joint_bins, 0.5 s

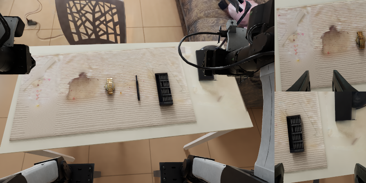R joints -10 79 96 -81 -3 -7, 292 -276 296, 44 -2 -90, -4 -100 0, 84. L joints 13 78 100 -83 6 11, 282 278 323, 50 1 -87, 1 -100 0, 29. Camera 3 -2 728, 43 -5 -90, -2 -100 5

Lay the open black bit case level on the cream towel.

126 128 129 128 127 128 222 128 128 128 128 128 128 79
